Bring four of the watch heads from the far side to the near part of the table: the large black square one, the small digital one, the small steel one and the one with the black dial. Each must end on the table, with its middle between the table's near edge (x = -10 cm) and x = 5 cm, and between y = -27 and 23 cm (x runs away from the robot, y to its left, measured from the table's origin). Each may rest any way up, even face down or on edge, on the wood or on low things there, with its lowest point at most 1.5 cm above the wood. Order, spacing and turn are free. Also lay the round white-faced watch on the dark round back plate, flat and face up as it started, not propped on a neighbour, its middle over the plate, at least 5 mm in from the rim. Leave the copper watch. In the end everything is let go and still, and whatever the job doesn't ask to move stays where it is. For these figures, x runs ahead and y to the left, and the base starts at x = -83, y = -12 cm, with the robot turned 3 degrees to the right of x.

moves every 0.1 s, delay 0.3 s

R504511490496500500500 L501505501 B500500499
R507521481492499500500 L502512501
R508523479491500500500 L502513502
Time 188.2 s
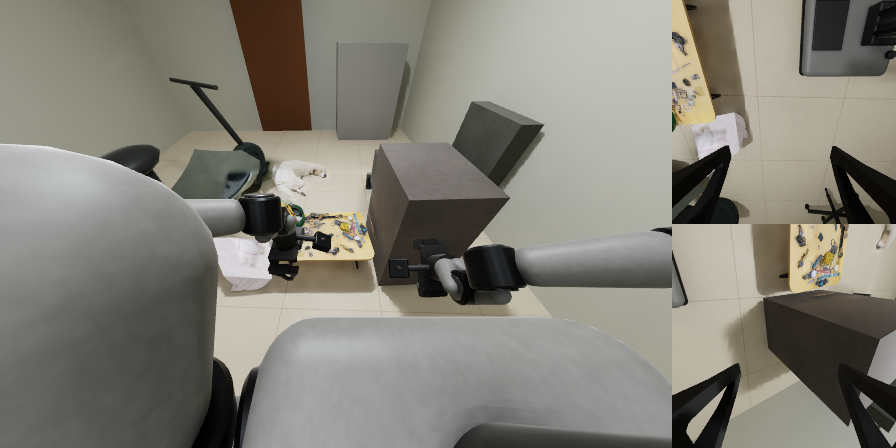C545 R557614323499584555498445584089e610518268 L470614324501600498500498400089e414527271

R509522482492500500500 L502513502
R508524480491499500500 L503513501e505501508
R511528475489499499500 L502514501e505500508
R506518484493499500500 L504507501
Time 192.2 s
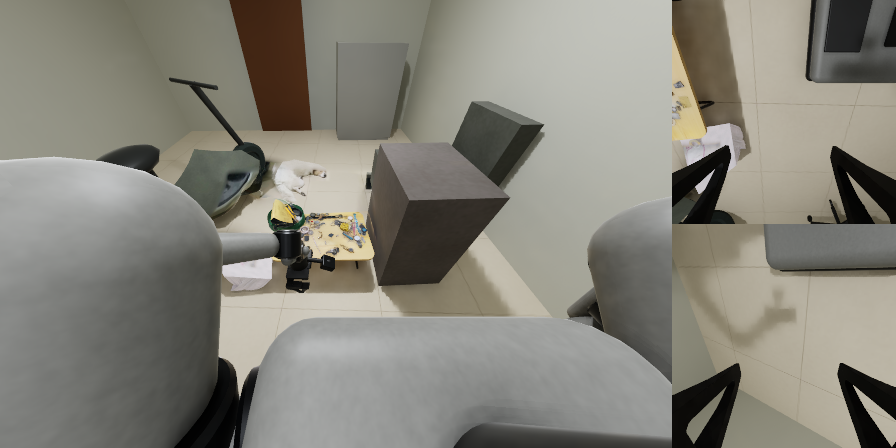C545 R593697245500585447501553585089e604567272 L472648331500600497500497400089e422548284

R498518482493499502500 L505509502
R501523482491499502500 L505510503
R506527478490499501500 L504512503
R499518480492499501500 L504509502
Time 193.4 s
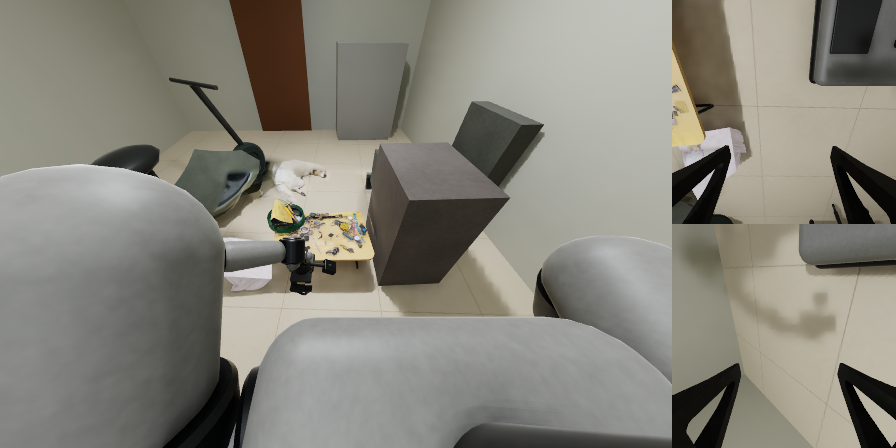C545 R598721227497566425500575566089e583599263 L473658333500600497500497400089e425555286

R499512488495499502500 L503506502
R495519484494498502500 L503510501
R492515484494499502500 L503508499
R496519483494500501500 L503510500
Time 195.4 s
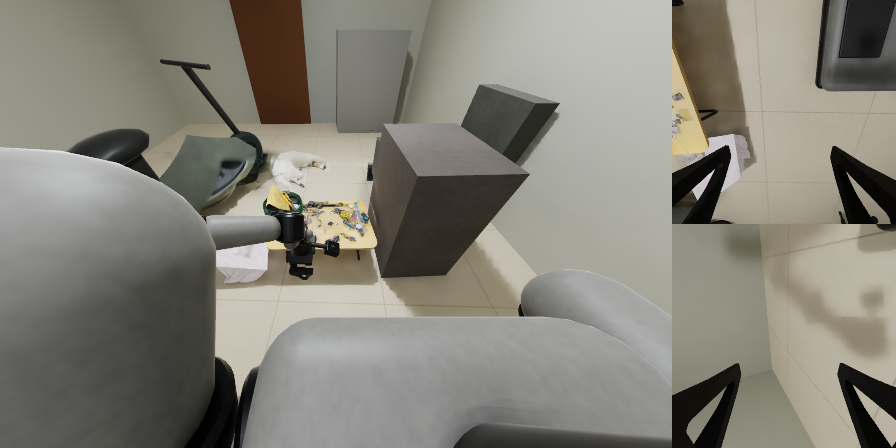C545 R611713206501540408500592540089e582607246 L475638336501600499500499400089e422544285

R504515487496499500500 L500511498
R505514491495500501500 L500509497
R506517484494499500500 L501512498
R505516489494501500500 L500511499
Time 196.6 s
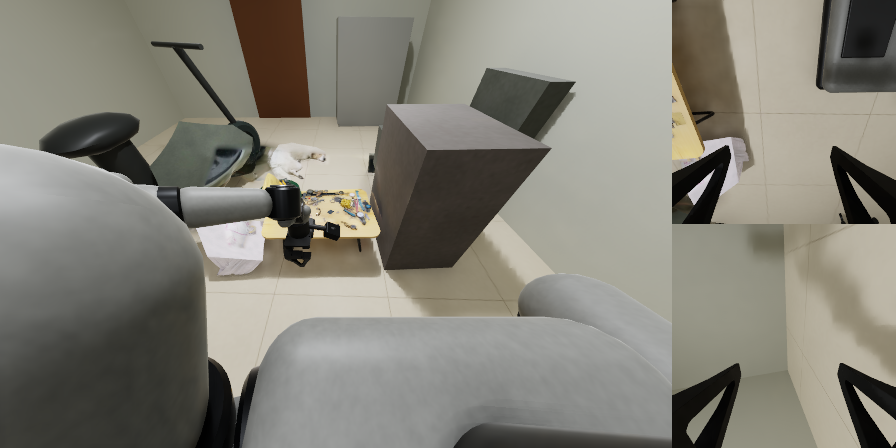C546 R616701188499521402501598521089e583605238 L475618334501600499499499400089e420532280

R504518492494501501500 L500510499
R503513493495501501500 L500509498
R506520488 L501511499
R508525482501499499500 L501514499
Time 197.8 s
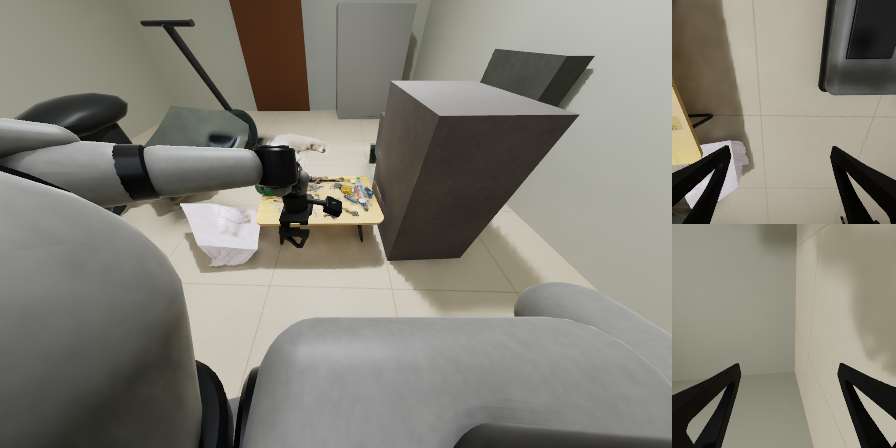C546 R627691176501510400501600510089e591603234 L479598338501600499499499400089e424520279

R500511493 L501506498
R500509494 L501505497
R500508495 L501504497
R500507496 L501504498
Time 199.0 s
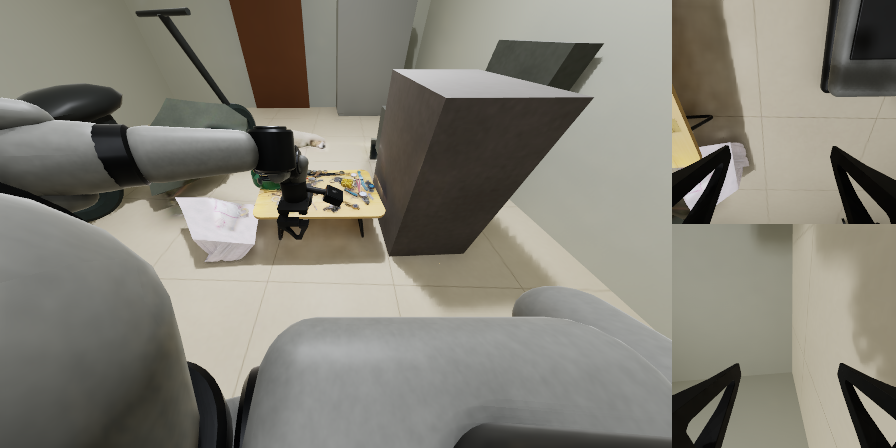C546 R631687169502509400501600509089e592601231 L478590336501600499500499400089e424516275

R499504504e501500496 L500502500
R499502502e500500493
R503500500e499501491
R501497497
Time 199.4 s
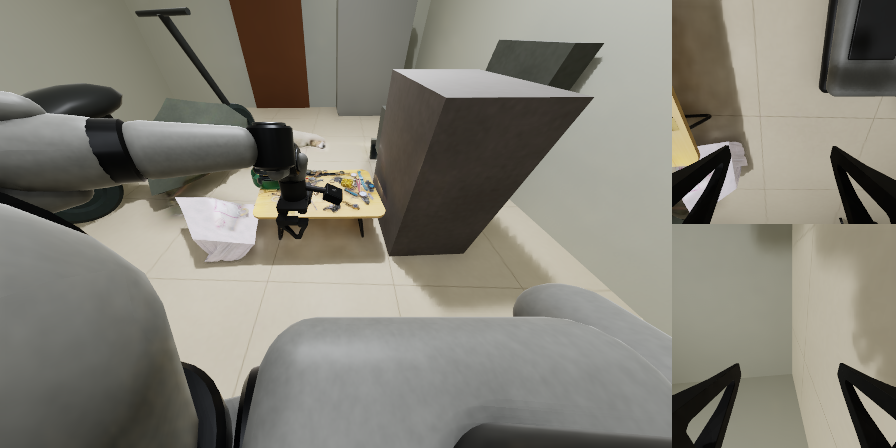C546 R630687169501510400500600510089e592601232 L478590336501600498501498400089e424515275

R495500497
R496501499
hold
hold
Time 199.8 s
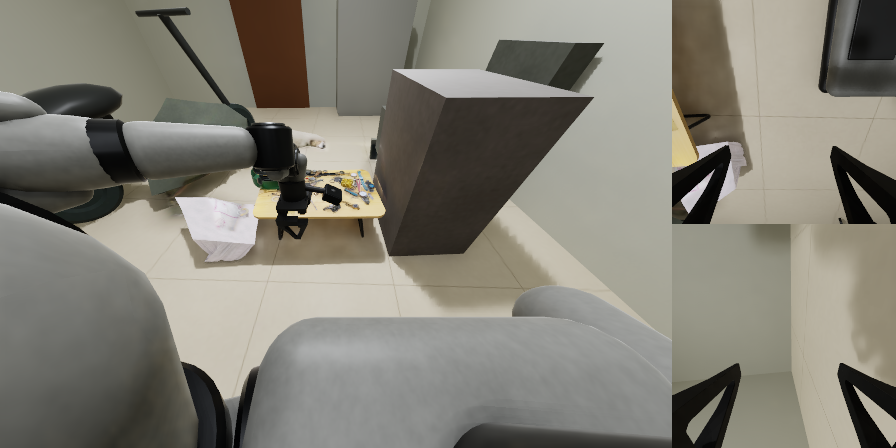C546 R632687170502511401501599511089e592600231 L478590336501600498501498400089e424515275

R500501502
R501501502
hold
hold
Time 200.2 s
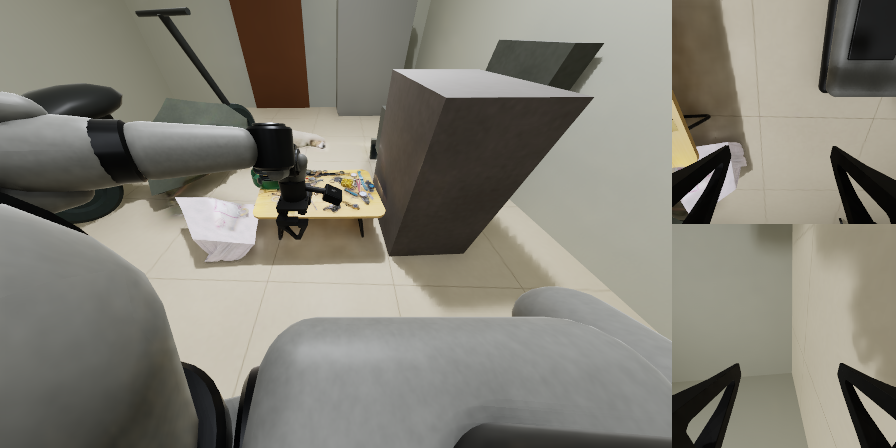C546 R631687169502510401501600510089e592600230 L478590336501600498501498400089e424515275

hold
B505501499
B510503498
B514504497
B517505496
B518505496
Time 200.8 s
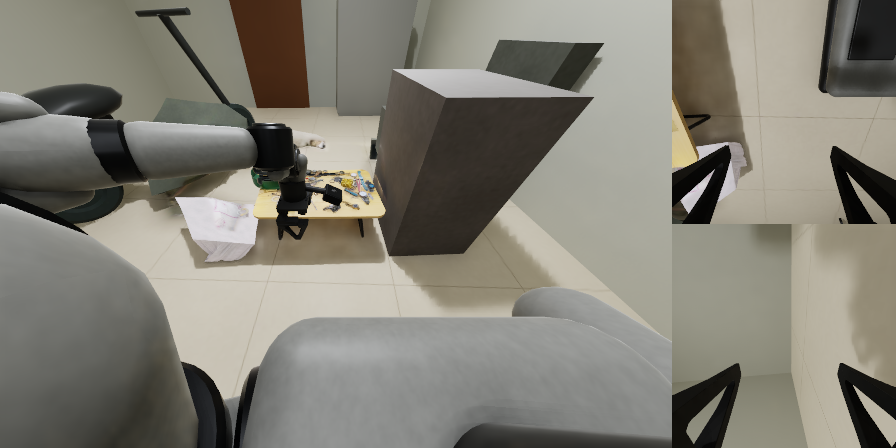C546 R631687169501510401501599510089e592600230 L478590336501600498501498400089e424515275

B519506497
B519506497
B519506497
B519506497
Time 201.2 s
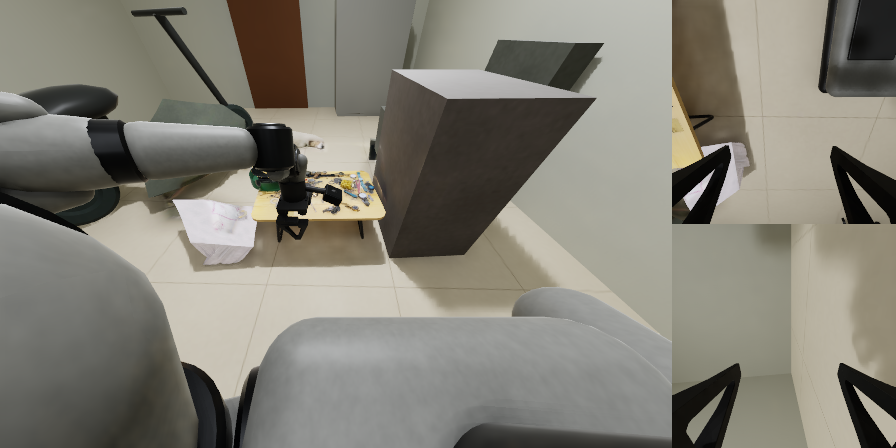C546 R628689166501510401501599510089e590603227 L476593334501600498501498400089e422517273

B518505496
B518505496
B518505496
B518506497
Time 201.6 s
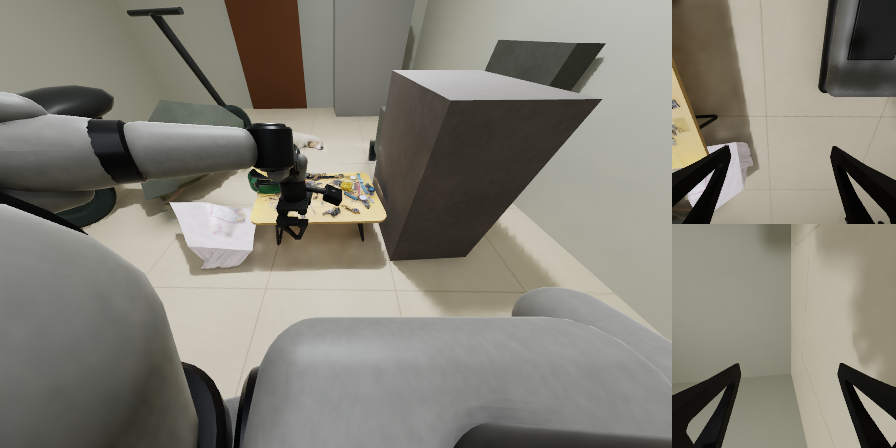C546 R626689167500510401501599510089e589602228 L476592336501600498500498400089e421517275

B519506497
B519506497
B519505496
B519505496
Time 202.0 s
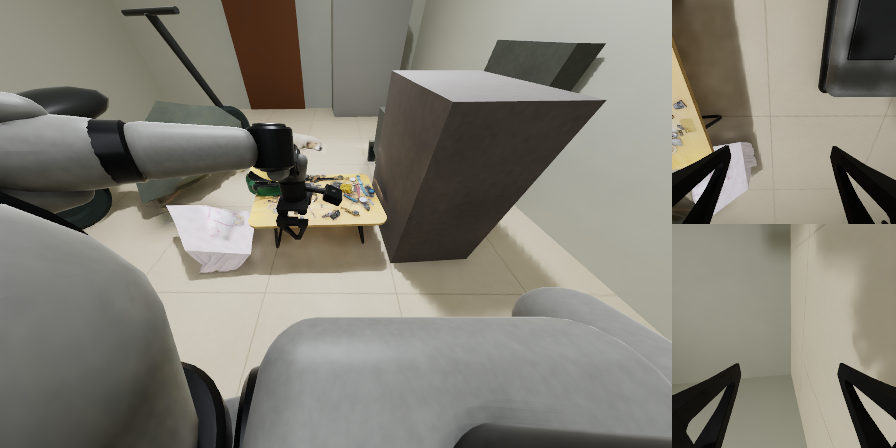C545 R629687171501510401501599510089e591600232 L478590339501600498500498400089e423515278

B518505497
B518506497
B518506497
B518506496
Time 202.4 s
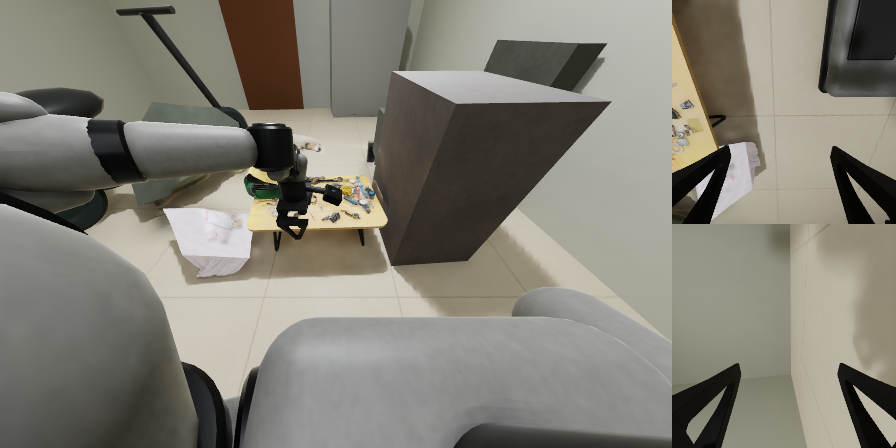C546 R629686167501510401501599510089e591599228 L477589335501600498501498400089e423514274

B519506496
B519505497
B519505497
B519505497
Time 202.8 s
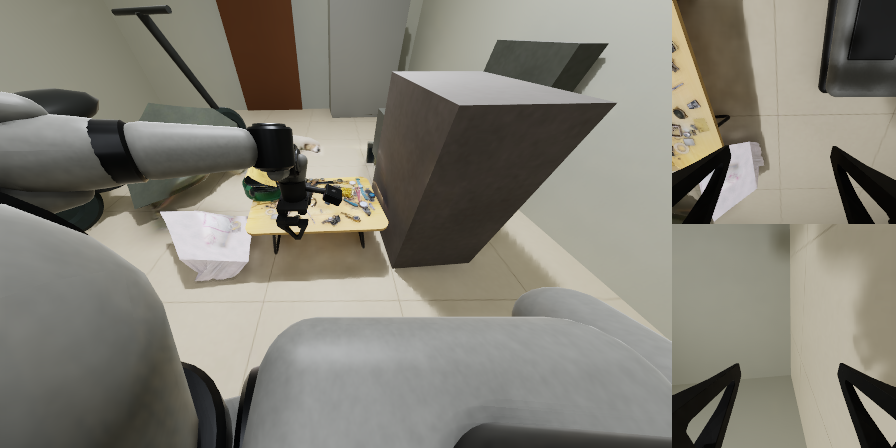C546 R632686169500510401501599510089e594600230 L481590338501600498500498400089e426514277

B518506496
B518506496
B518506496
B518506497
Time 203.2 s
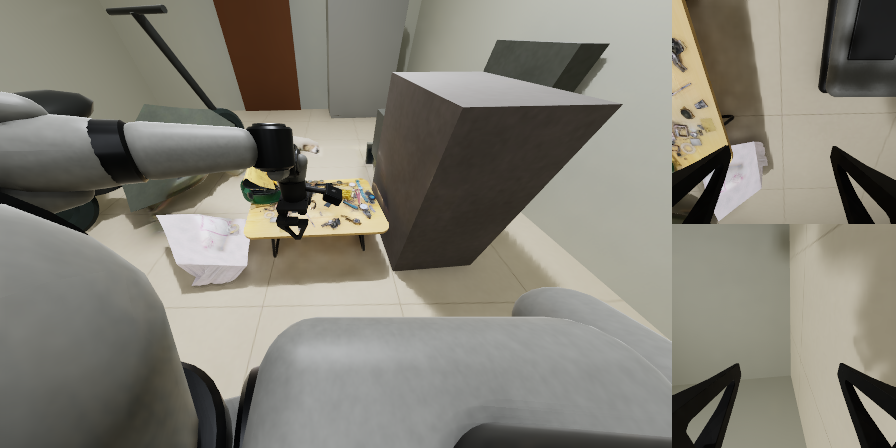C546 R630688169502510401501599510089e592601230 L477591336501600498501498400089e423516275

B519505497
B519505497
B519505497
B519506496
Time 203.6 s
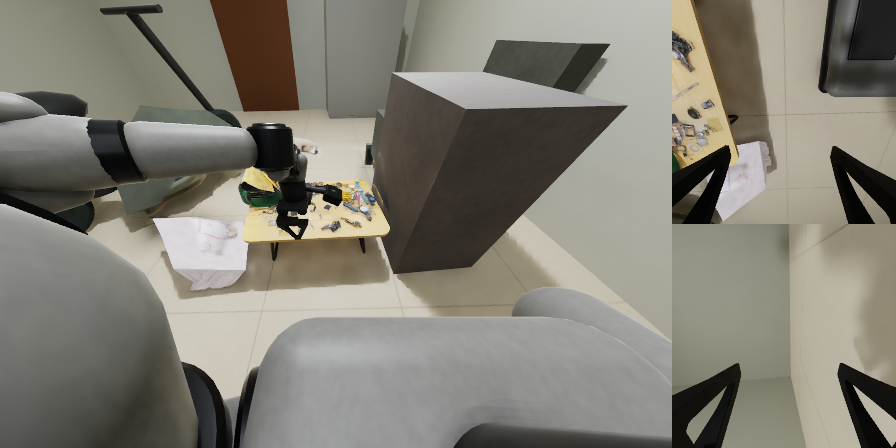C545 R632686167501510401501599510089e594599228 L480589335501600498500498400089e426513274

B518506496
B518506496
B518506497
B518505497
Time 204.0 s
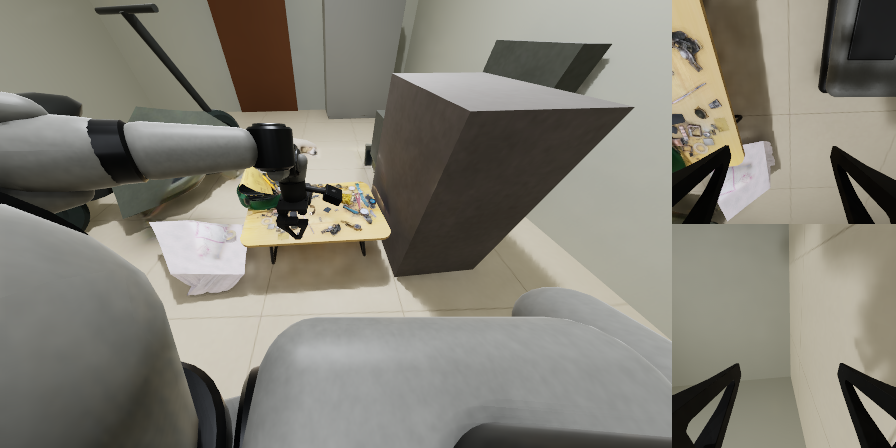C545 R628690164500510401501599510089e591603226 L478593334501600498499498400089e423517274

B519505497
B519505496
B519506496
B518506496
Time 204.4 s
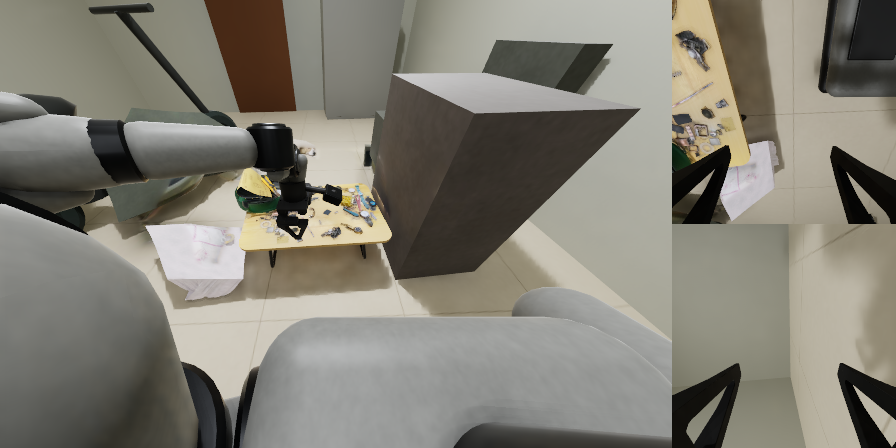C546 R625688168500510401501599510089e587602229 L474591337501600498500498400089e419516276

B518506497
B518506497
B518506497
B519505497
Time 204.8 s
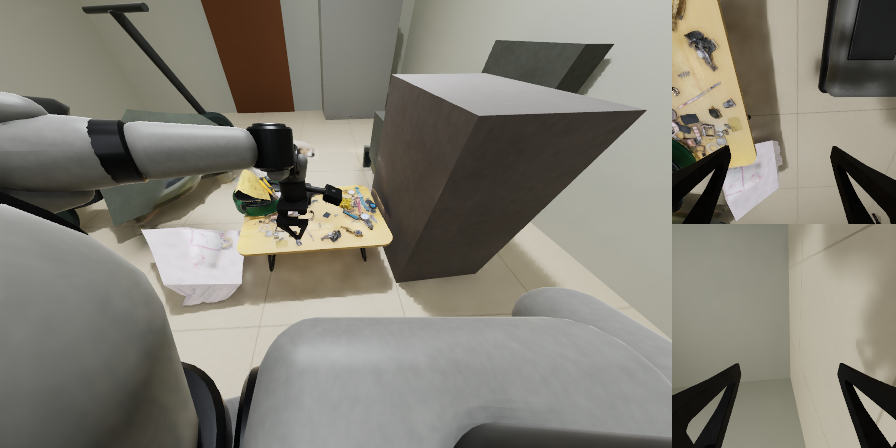C545 R628688168500510401501599510089e590601229 L477591337501600498500498400089e422516276

B519505496
B519505496
B519506497
B518506497
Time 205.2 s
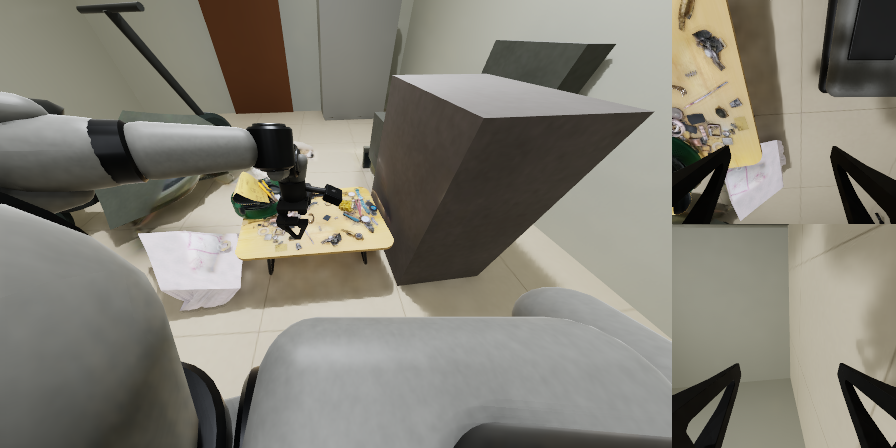C545 R631688172502510401501599510089e592601233 L477591339501600498501498400089e424516277

B518506497
B518506496
B518506496
B519505496
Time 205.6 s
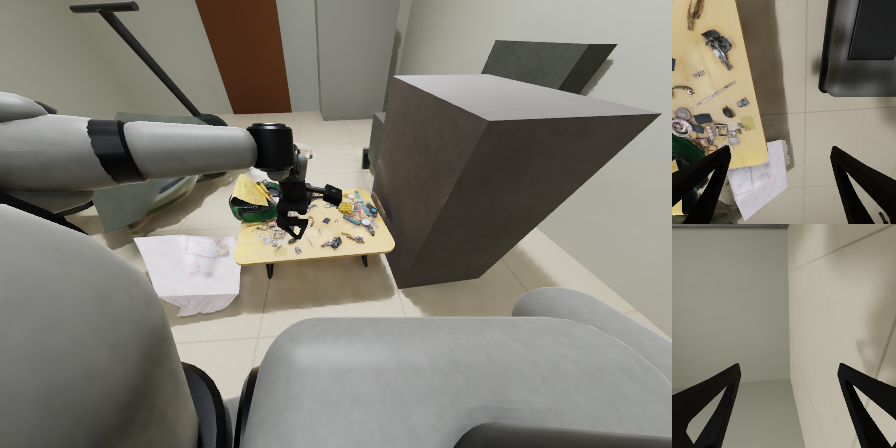C545 R629689170500510401501599510089e592602231 L479592339501600498500498400089e424516278

B519505497
B519505497
B518506497
B518506496
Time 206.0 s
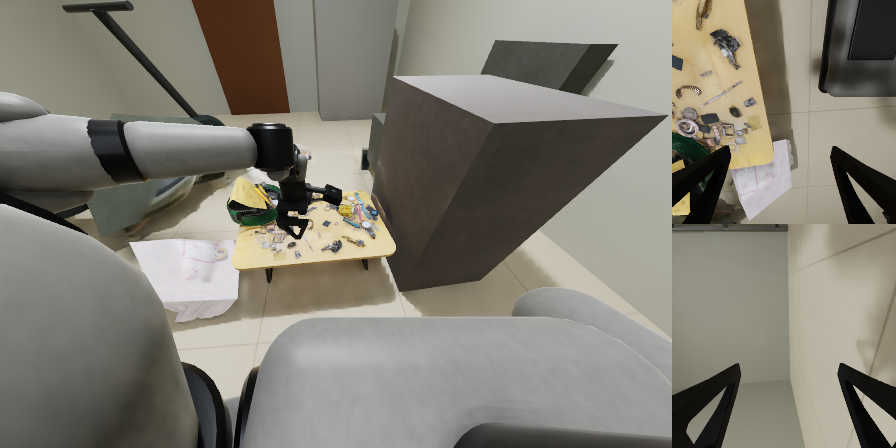C546 R626687167501510401501599510089e588601228 L475590335501600498500498400089e420515274

B518506496
B518506496
B519506497
B519505497
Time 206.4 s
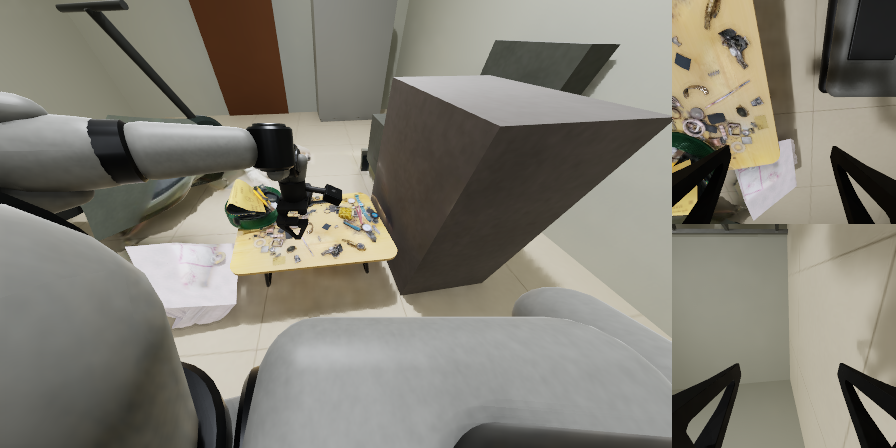C546 R627687167500510401501599510089e589601229 L476590336501600498500498400089e422515276

B519505497
B518505497
B518506496
B518506496
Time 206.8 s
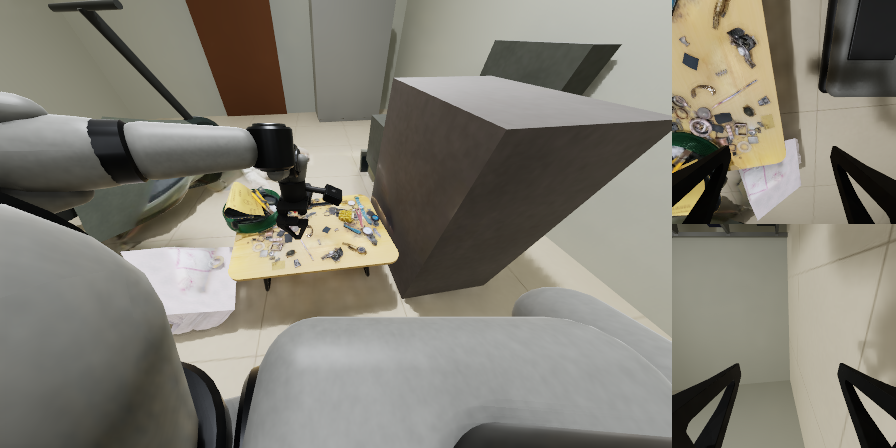C546 R626687169501510401501599510089e588600230 L474590337501600498501498400089e420515276

B518506496
B519506497
B519506497
B519506497
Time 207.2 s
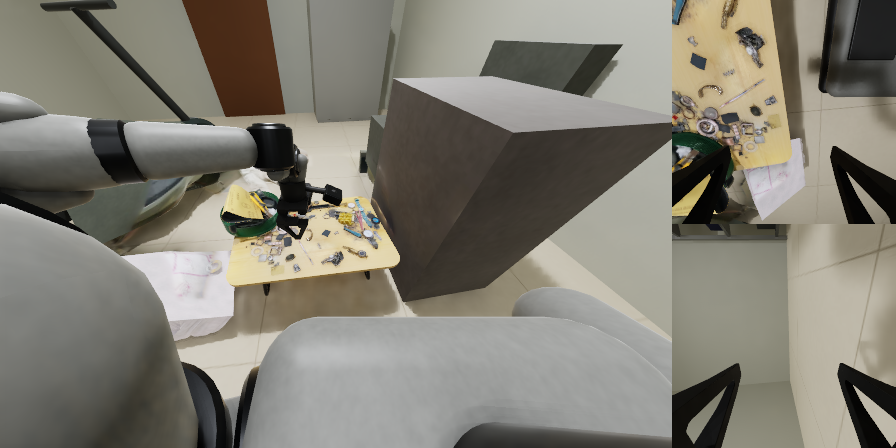C545 R627689172501510401501599510089e589602233 L476592340501600498500498400089e421517279

B518505496
B518505496
B518505497
B518506497
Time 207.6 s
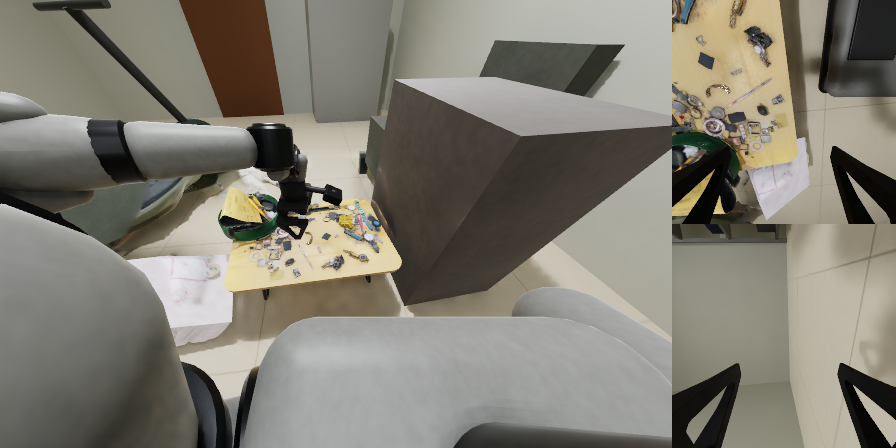C546 R626689169500510401501599510089e588603230 L475593338501600498500498400089e420517278

B519506497
B519506496
B519506496
B518506496
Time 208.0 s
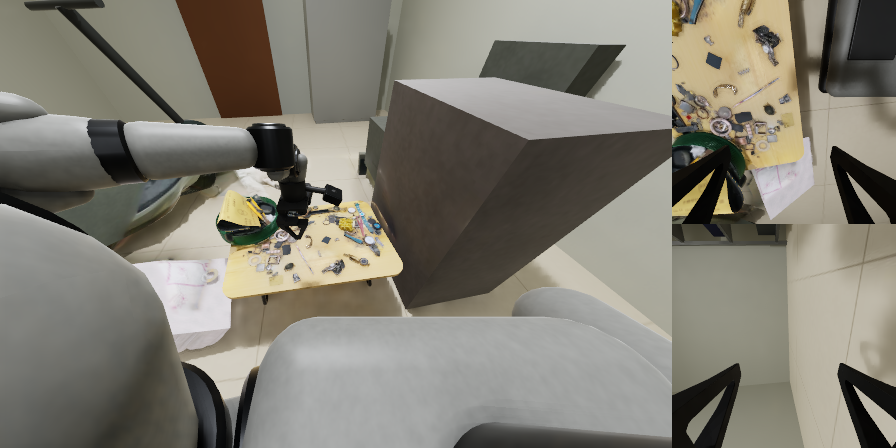C546 R626688169500510401501599510089e589601230 L476591339501600498500498400089e421515278

B518506497
B518506497
B518505497
B519505496
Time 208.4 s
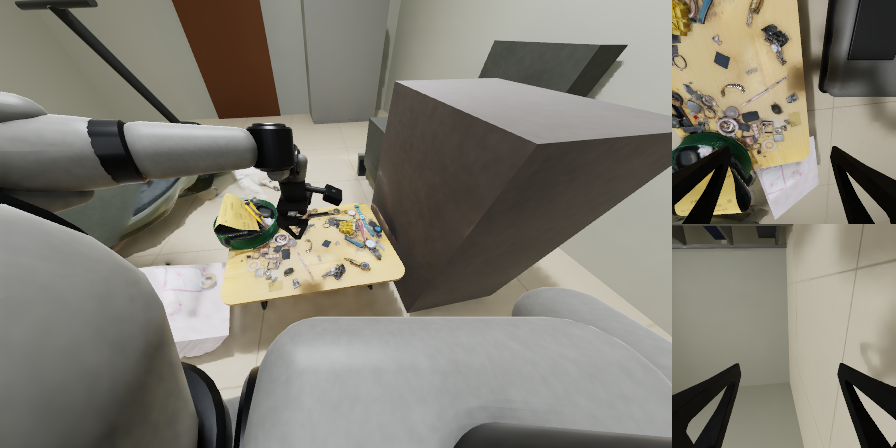C546 R623684166500510401501599510089e586597227 L474587336501600498499498400089e418512275

B519505496
B519506496
B518506497
B518506497
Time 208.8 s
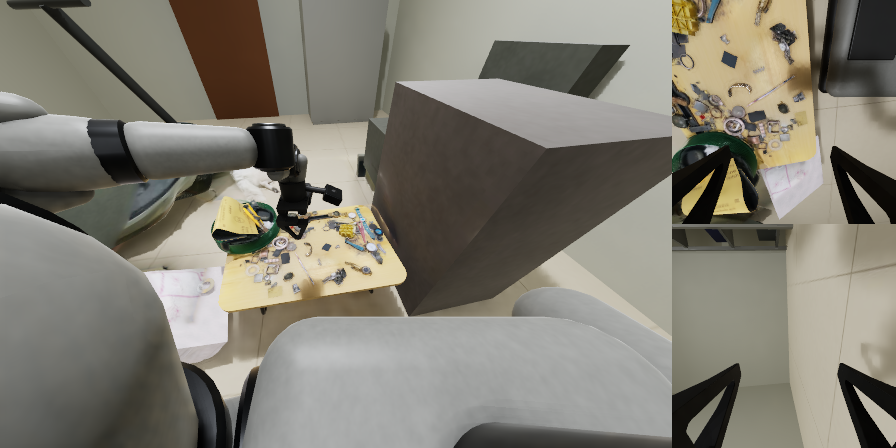C546 R631689171502510401501599510089e592603232 L477593338501600498501498400089e424517276

B518506497
B518506496
B519506496
B519506496
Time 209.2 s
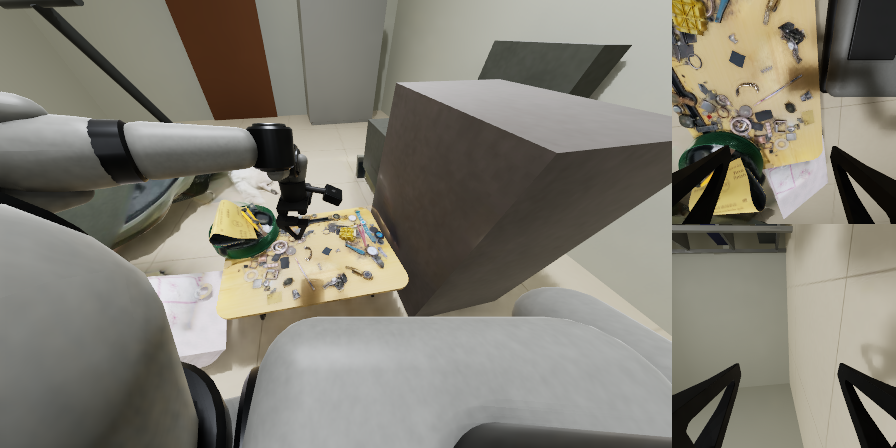C547 R631692170500510401501599510089e593606231 L480596339501600498500498400089e425520278

B519505497
B518505497
B518505497
B518506497
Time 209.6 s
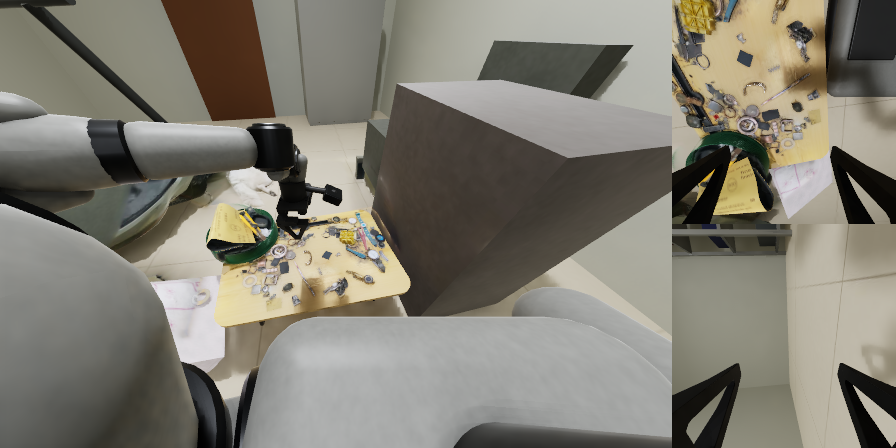C546 R631686169501510401501599510089e593600230 L479590337501600498501498400089e425514276

B518506497
B518506496
B518506496
B518506496
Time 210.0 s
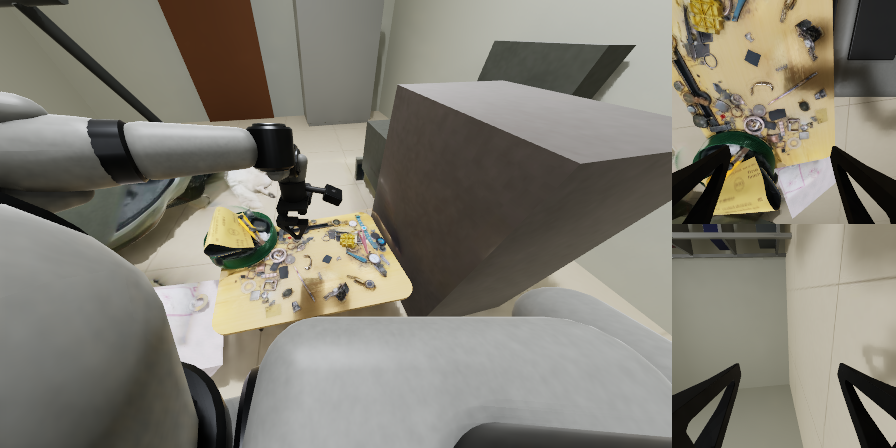C546 R626690169500510401501599510089e588604230 L475593338501600498500498400089e421518277

B519506497
B519506497
B519505497
B519505496
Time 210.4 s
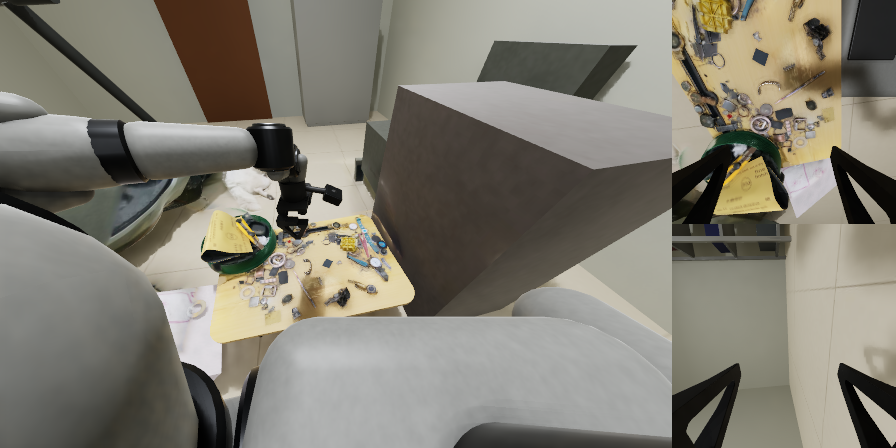C546 R630689170502510401501599510089e592602231 L477592338501600498501498400089e423517276

B518505496
B518506496
B518506497
B518506497
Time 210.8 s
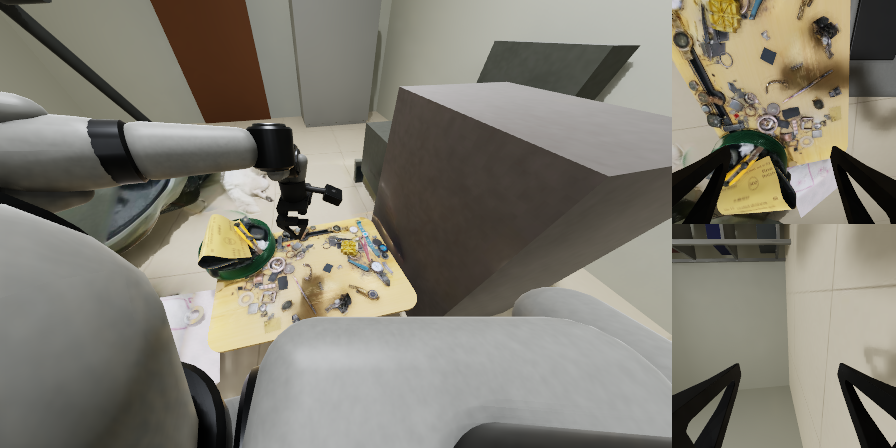C546 R629688169501510401501599510089e590602230 L476592336501600498501498400089e422516275

B518506497
B518506497
B518506496
B519506496
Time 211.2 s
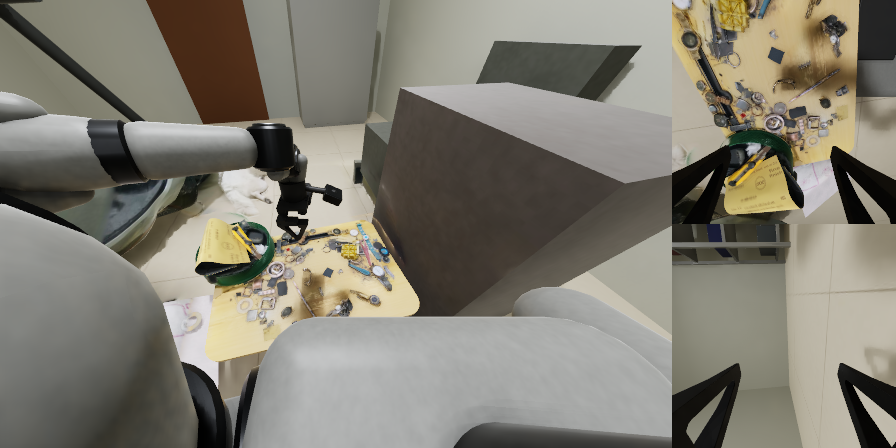C546 R630689169501510401501599510089e591602230 L477592337501600498501498400089e423516275

B519506497
B519506497
B518505497
B518505496
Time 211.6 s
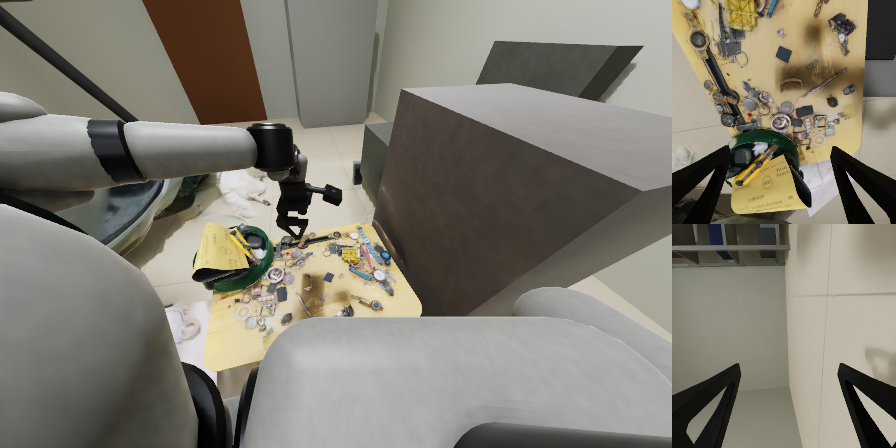C546 R630687170501510401501599510089e592601231 L478591338501600498501498400089e424515277

B518505496
B518506496
B519506497
B519506497
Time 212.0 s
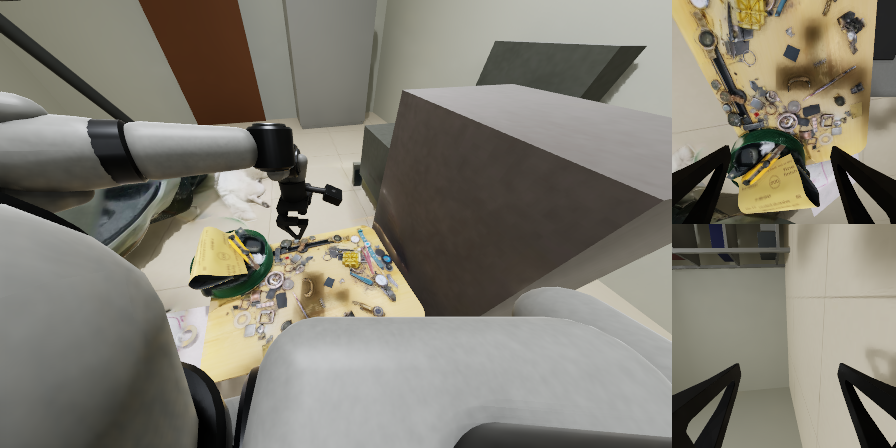C545 R629688171501510401501599510089e591601232 L477591338501600498501498400089e423516277

B514505498
B509503499
hold
hold
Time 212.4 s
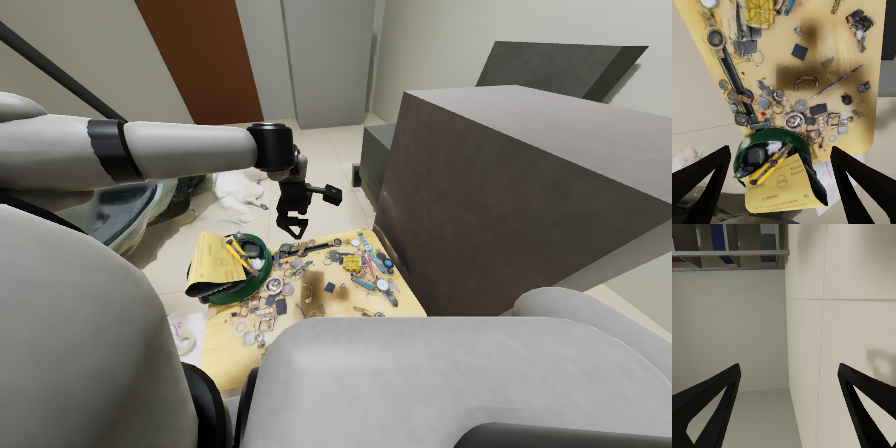C545 R630689172501510401501599510089e591602233 L478592340501600498501498400089e423517279

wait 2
B505502499
B510503499
B515505500
B512504500
B509503500
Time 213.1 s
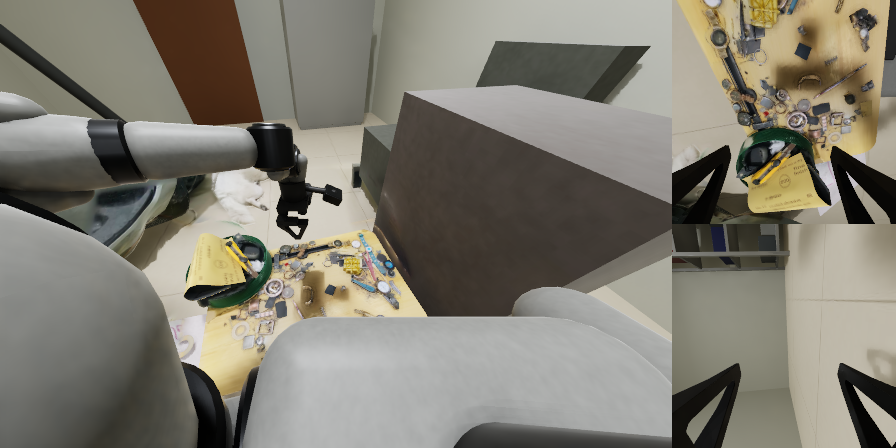C545 R627687168500510401501599510089e589600230 L477590337501600498500498400089e422515277

hold
hold
hold
hold
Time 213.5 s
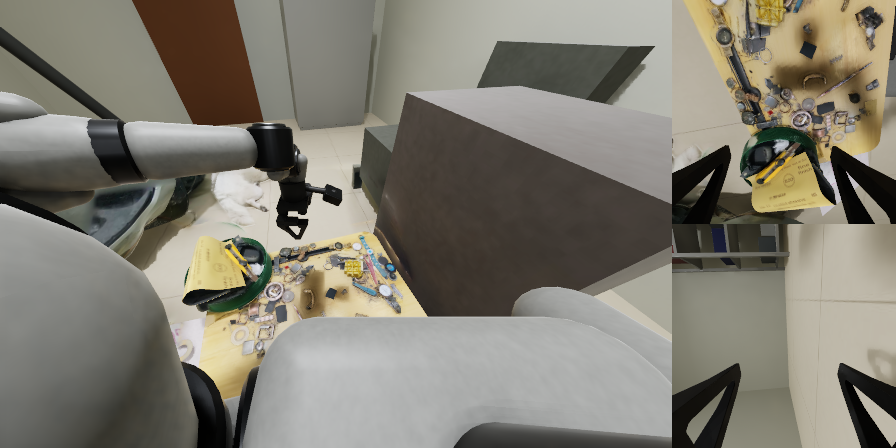C545 R628687169501510401501599510089e590601230 L476590337501600498501498400089e422515275

L500510507500498500500
L500519515500496500500
L501527520500494500460
L500529522501493501460
L501524519501495501460
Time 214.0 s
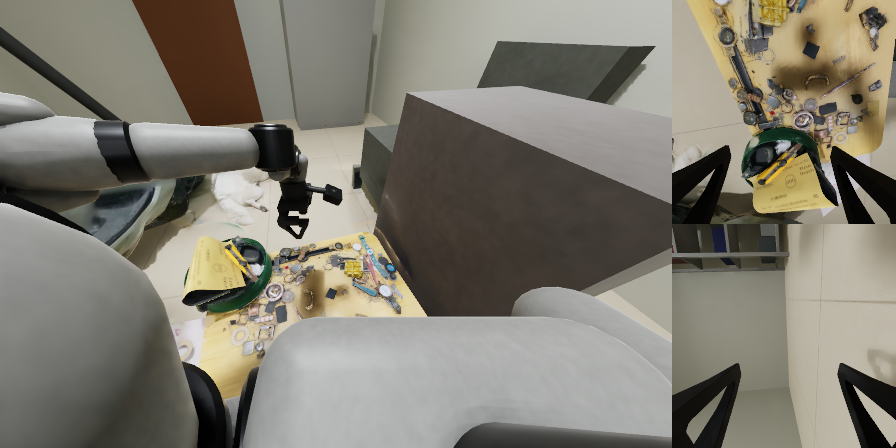C545 R628687169501510401501599510089e590601230 L476592338501600498502498400089e422517277

L501524518501495500479
L501526522501493500495
L500529522500493501500
L502529521500494501500
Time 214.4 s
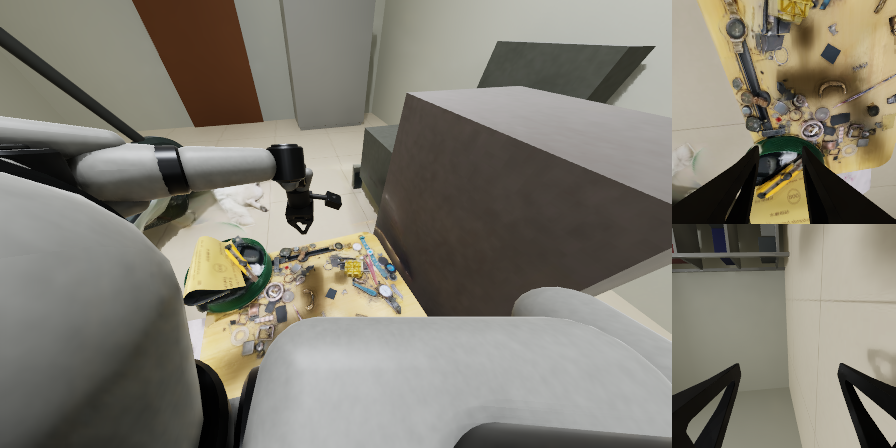C545 R628687169501510401501599510089e590601230 L476603346501600498510498400035e426525285

L502528522501494501500
L501528522501493501500
L501530519501494500500
L502531519501495500500
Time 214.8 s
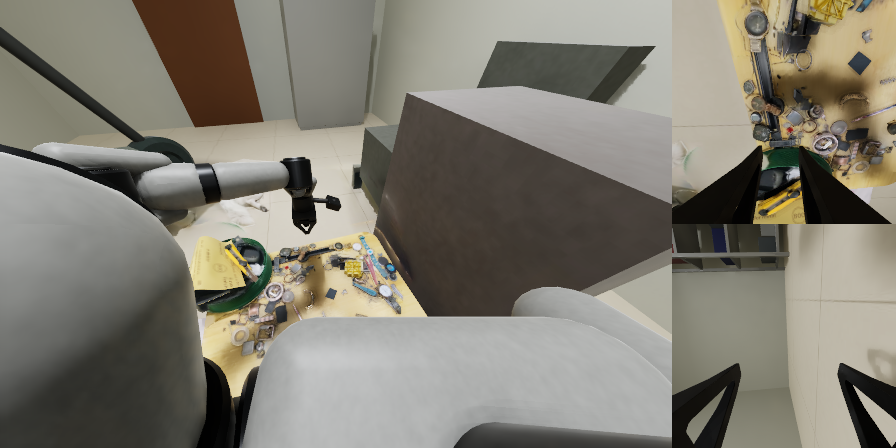C545 R628687169501510401501599510089e590601230 L476615355500600498519498402032e430534291

L501531518500495500500
L503531516
L504529513
L503526510
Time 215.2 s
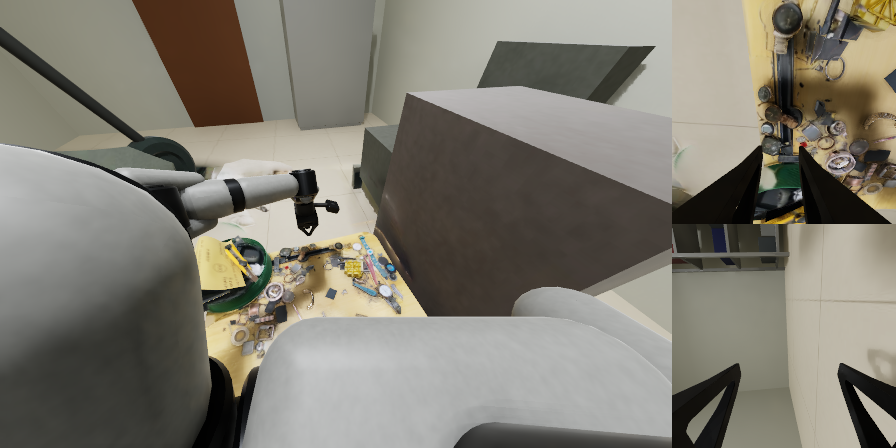C545 R628687169501510401501599510089e590601230 L475627363499600499528499404032e436543296

L503517506
L502513504
L501512503
L500513502
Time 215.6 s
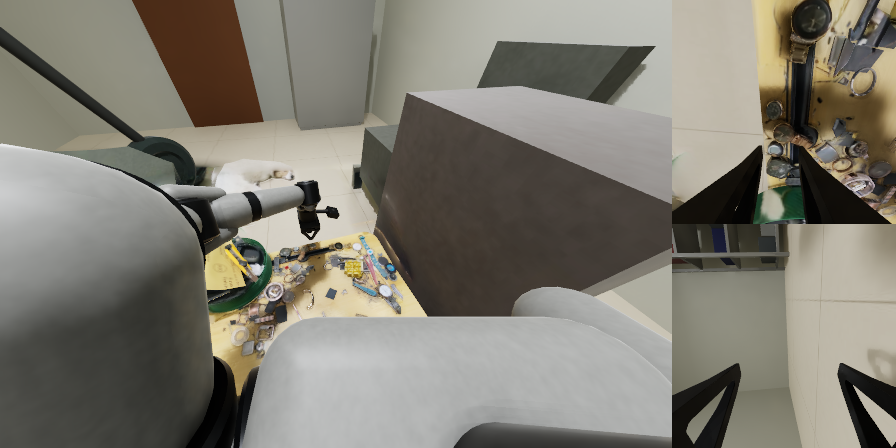C545 R628687169501510401501599510089e590601230 L475638368499600499529499404032e442551299

L500511502
L500508502
L500505502
L500504502
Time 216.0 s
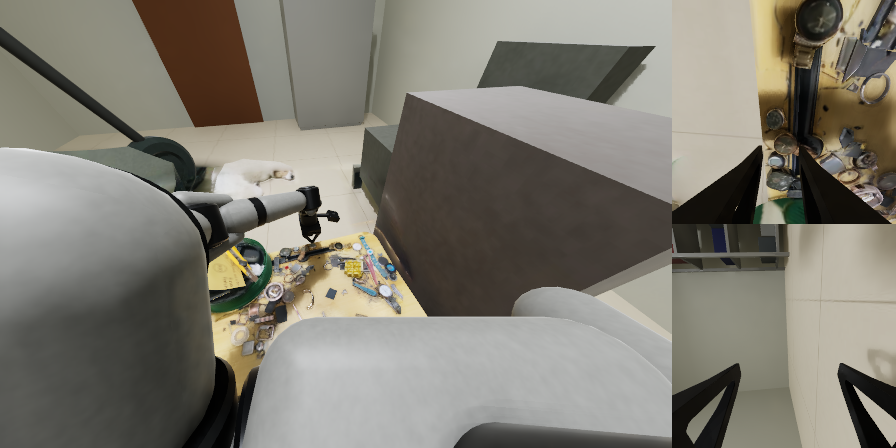C545 R628687169501510401501599510089e590601230 L476643368500600499529499404032e443554299

L500504502
L500505502
L500505501
L500505501
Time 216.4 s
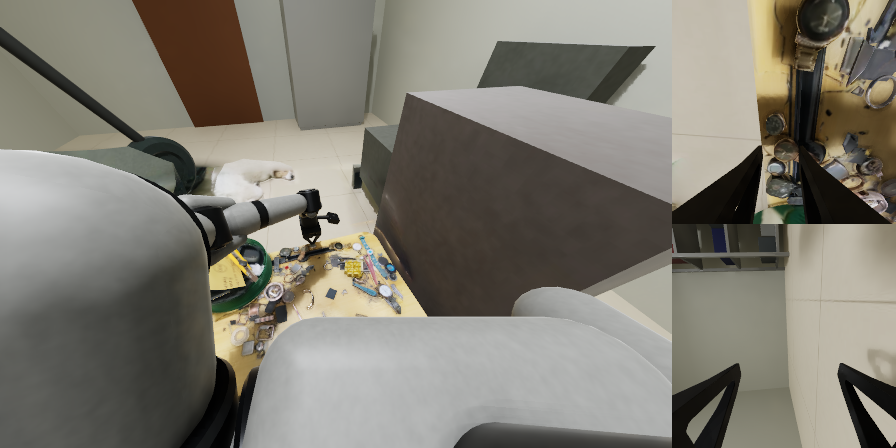C545 R628687169501510401501599510089e590601230 L476645369500600499529499404032e444555299

L500503502
L499501502
L499499502
L499499502
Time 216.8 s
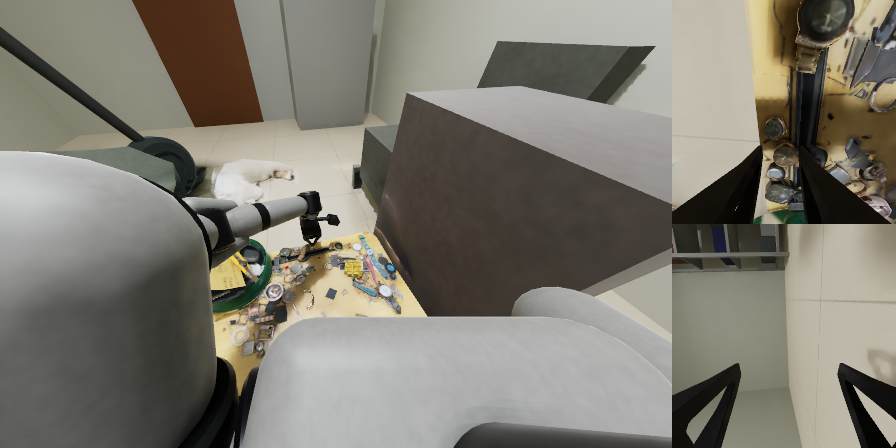C545 R628687169501510401501599510089e590601230 L476647369500600499529499404032e445557299

L499499502
L499499502
hold
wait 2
L500504502
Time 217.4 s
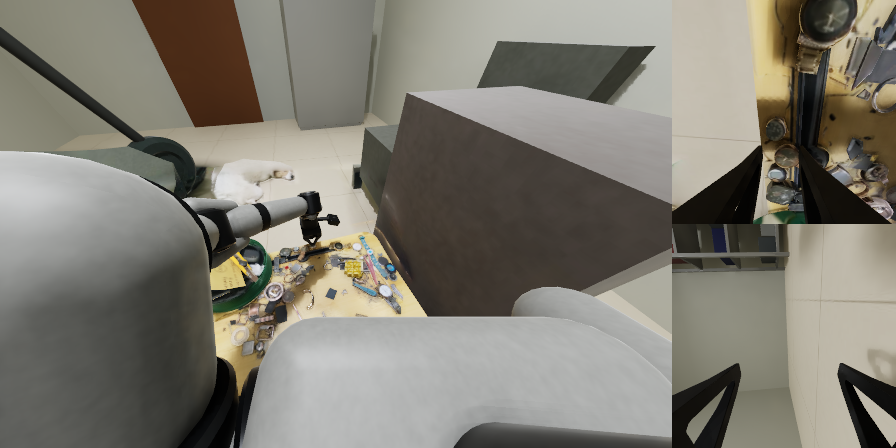C545 R628687169501510401501599510089e590601230 L476647369500600499529499404032e445557299

L500507503
L500509501
L502506501
L501505501
L501504502
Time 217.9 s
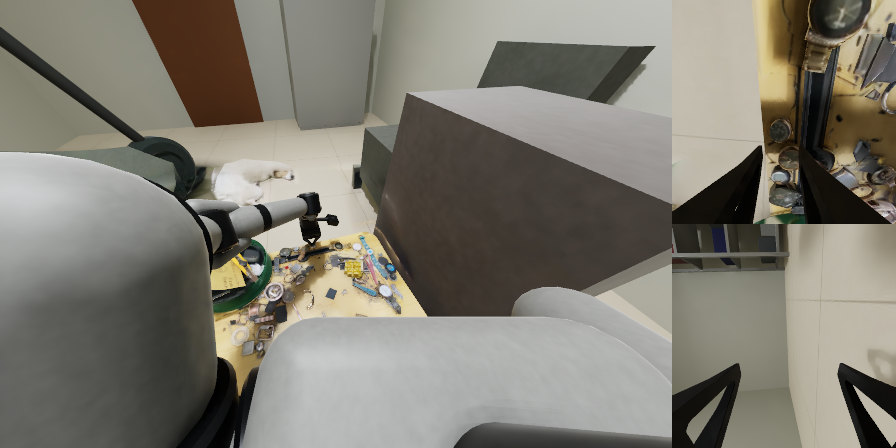C545 R628687169501510401501599510089e590601230 L475649370499600500529500404032e446558300

L501505501
L502505501
L502505501
L502502501
